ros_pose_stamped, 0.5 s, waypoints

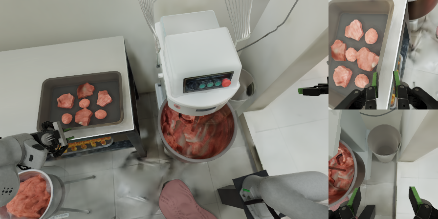R 351 -691 159, 51 1 -86, -2 -100 -2, 88. L 421 322 123, 37 -41 -84, -93 -14 -34, 30. Camera 126 2 866, 37 -10 -92, -26 -97 0
right_pose: {position: {x: 0.3505, y: -0.6909, z: 0.1589}, orientation: {x: -0.964, y: 0.011, z: -0.267, w: 0.006}}
right_gripper: {position: 0.0876}
left_pose: {position: {x: 0.4212, y: 0.3220, z: 0.1226}, orientation: {x: 0.700, y: -0.655, z: 0.285, w: 0.026}}
left_gripper: {position: 0.0304}

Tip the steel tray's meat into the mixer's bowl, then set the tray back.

left_pose: {position: {x: 0.4429, y: 0.2890, z: 0.1096}, orientation: {x: 0.604, y: -0.745, z: 0.283, w: 0.032}}
left_gripper: {position: 0.0303}
